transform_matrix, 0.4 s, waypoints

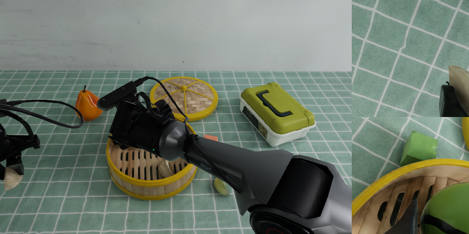R 465 91 75, 71 -1 -70, 35 -86 37, 88. L 318 345 93, 13 7 -99, 35 -94 -2, 24. Camera 14 27 513, 74 -2 -68, -2 -100 1
right matrix: 0.610 0.351 0.710 0.465 0.510 -0.860 -0.013 0.091 0.606 0.370 -0.704 0.075; gripper: 0.088
left matrix: 0.928 0.348 0.133 0.318 0.342 -0.937 0.065 0.345 0.148 -0.015 -0.989 0.093; gripper: 0.024

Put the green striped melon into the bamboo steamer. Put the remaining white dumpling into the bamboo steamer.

right matrix: 0.625 0.343 0.701 0.453 0.483 -0.876 -0.002 0.078 0.613 0.340 -0.713 0.131
left matrix: 0.956 0.244 0.165 0.328 0.238 -0.970 0.056 0.318 0.173 -0.014 -0.985 0.097; gripper: 0.018
